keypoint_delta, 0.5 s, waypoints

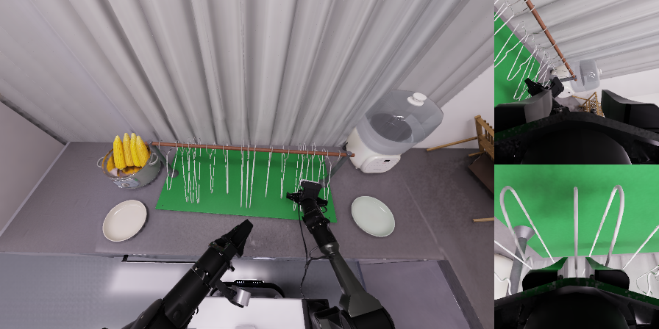R 254 714 303, 16 67 72, -98 0 21, 21. L -13 428 86, 62 19 76, 33 -94 -3, 60. Camera 865, 0 85 53, 100 0 0

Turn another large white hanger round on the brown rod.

R500498500481501504522501495 L500500500502496500499504500
